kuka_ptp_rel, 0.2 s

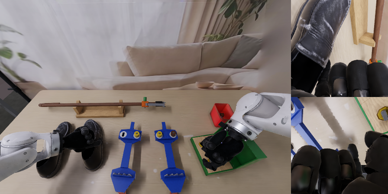R joints -2 -30 -33 -84 -122 -25 -78, 325 -258 104, -4 -13 -99, 43 -90 10, 24, tips -10 -134 201, 8 -164 201, -4 -124 119, -5 -129 104, 21 -117 96. L joints 62 -20 -25 -97 106 -10 22, 420 262 66, 27 16 -95, 48 -88 -1, 64, tips -39 113 207, -14 193 202, -4 128 108, 4 136 94, 15 128 80. Camera 161 -10 622, 70 1 -72, 0 -100 -1

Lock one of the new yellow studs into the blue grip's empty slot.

R: PTP_REL {A1 -1.70, A2 -0.80, A3 -0.32, A4 3.12, A5 0.70, A6 0.72, A7 -0.31}
R: GRIP(22.7)
L: PTP_REL {A1 -0.02, A2 -0.16, A3 -0.03, A4 0.04, A5 -0.04, A6 0.05, A7 0.03}
L: GRIP(22.2)
